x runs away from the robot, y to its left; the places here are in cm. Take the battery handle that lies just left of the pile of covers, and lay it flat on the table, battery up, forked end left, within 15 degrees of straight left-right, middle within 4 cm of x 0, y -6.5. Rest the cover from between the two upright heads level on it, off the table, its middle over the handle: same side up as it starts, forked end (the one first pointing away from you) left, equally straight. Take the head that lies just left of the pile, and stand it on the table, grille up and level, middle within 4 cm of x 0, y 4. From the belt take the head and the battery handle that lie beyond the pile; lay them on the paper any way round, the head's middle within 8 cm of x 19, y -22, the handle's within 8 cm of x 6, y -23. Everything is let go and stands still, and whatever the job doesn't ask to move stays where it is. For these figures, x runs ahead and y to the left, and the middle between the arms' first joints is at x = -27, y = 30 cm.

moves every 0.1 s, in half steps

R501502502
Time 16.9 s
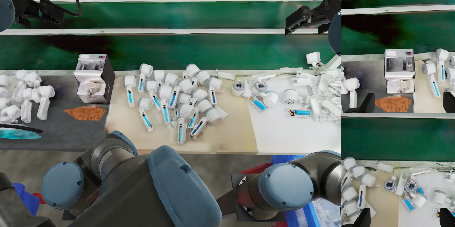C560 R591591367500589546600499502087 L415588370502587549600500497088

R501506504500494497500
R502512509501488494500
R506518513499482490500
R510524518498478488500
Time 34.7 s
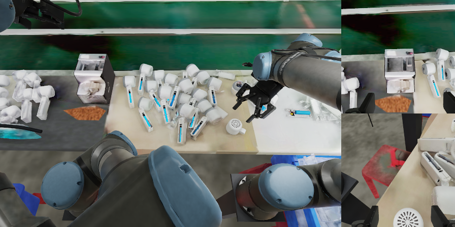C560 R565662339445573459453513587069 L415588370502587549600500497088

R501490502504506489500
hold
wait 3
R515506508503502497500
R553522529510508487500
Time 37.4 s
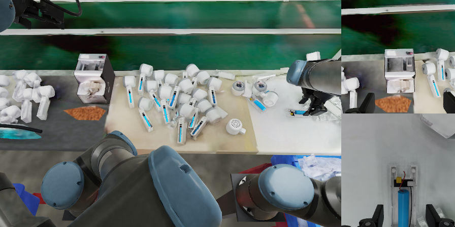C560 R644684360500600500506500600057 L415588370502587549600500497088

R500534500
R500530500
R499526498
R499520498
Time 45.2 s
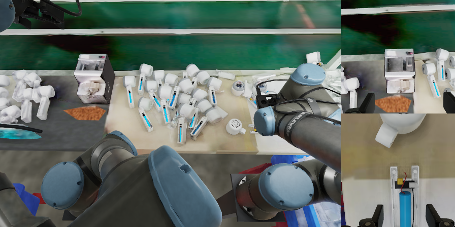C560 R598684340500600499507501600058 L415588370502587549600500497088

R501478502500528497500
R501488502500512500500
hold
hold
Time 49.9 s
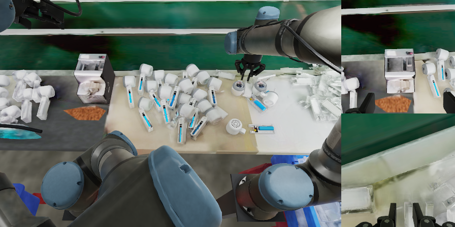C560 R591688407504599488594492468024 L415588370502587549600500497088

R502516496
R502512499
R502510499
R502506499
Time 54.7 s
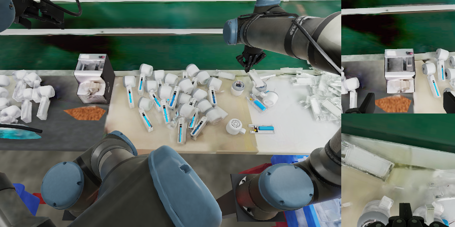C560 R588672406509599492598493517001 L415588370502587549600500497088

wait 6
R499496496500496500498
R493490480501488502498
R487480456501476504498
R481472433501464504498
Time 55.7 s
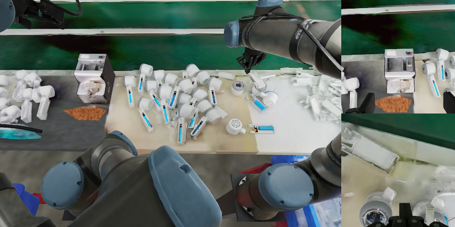C560 R588670403508599494597493524001 L415588370502587549600500497088

R478468414501454504498
R478470396503446503498
R482476382504440505498
R485484372504434505498
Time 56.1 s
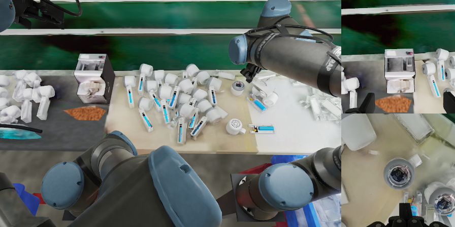C560 R584664382507600498582495558001 L415588370502587549600500497088

R488494367504430505498
R492506366505428503498
R499520371505428503498
R505532378505430503498
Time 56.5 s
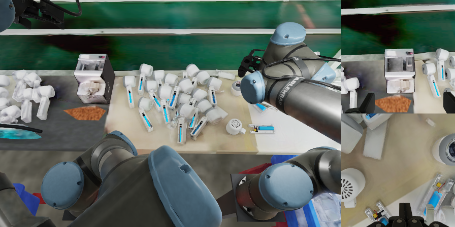C560 R583666358504600504548495587001 L415588370502587549600500497088

R509540389504434502498
R509546401504440502498
R510546419503446500498
R510544437503456500498
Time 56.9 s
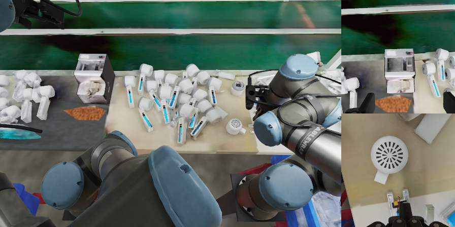C560 R585674340501600507513493599001 L415588370502587549600500497088

R507534452503466500498
R504524471503480500498
R503510487502490499498
R500504497
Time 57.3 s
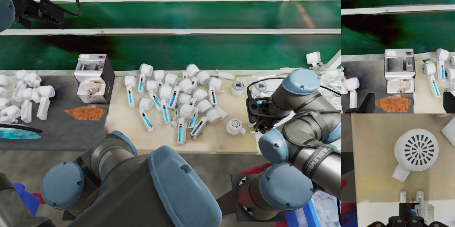C560 R585678335500600509501491600001 L415588370502587549600500497088

hold
hold
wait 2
R500512500
R500522500
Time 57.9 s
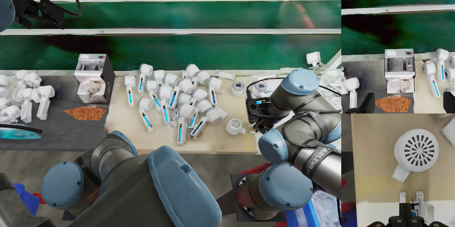C560 R585679335500600509500491600001 L415588370502587549600500497088

R500532500
R500532500
R502522499
R502518499
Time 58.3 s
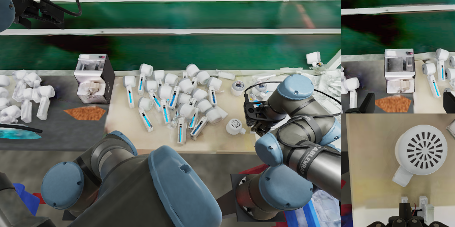C560 R585683335500600509501491600001 L415588370502587549600500497088

R502514499
R500516500
R500514500
R500512500
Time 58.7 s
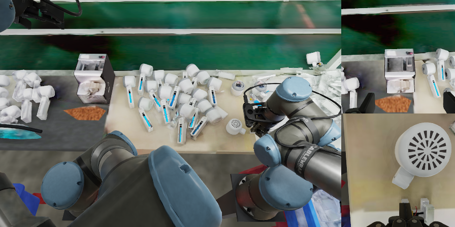C560 R585686336500600509501491600001 L415588370502587549600500497088

R502510499
R502504499498500501523
R502502499498500501523
R499500498498500501523
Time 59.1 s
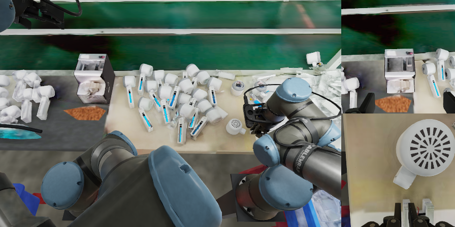C560 R586687335500600508501492600018 L415588370502587549600500497088

R498500501500500500512
hold
hold
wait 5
R500488500
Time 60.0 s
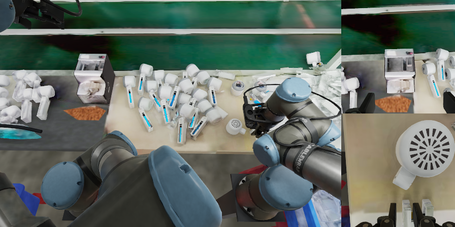C560 R585686335500600508501492600024 L415588370502587549600500497088

R500476500
R500478500
R500478500
R500476500
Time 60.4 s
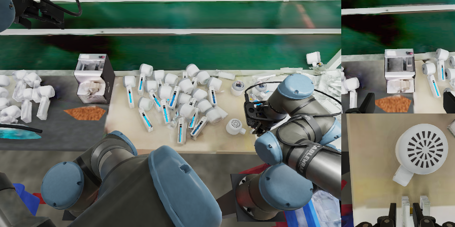C560 R585683335500600508501492600024 L415588370502587549600500497088

R500466500492510491531
R502468499483520480531
R502478499486516483531
R502492499494506492519
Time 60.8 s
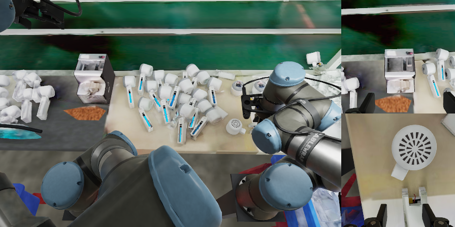C560 R586677335509600501509499600049 L415588370502587549600500497088

R500500497500500500507
hold
hold
hold
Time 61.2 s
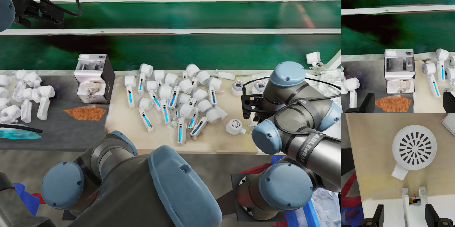C560 R586677335509600501509498600056 L415588370502587549600500497088

hold
R500498503
R500488513
R499474530499502498500
R498458548499504496500
R501448564498504494500
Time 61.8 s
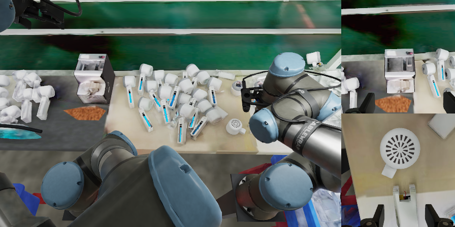C560 R585674339510600500510499600056 L415588370502587549600500497088

R505438581498506491500
R510432596498506491500
R512428612498508491500
R521428625498508491500
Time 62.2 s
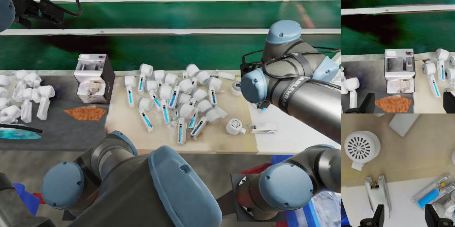C560 R587660359516599498514500599056 L415588370502587549600500497088

R531432638497508490500
R542438647494508489500
R554446655494508489500
R569456661493510488500
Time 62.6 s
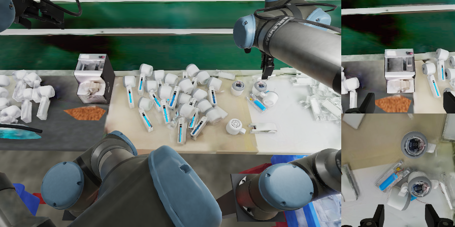C560 R595649386522597494519502598056 L415588370502587549600500497088

R583470662493510488500
R597482661491510489500
R611496655492510491500
R626510645490510491500
